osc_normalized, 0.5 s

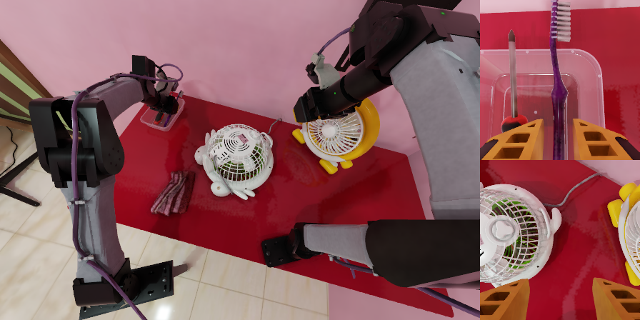R 292 -276 258, 38 8 -92, 8 -100 -6, 47. L 587 109 43, 50 -27 -82, -47 -88 0, 18. Camera 25 -7 568, 46 -19 -87, -20 -97 10

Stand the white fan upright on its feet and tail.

[0.188, 0.037, -0.458, 0.125, 0.176, 0.276, 0.23, -0.402, 0.199, 0.312, -0.021, -0.062, 0.096, 0.36]
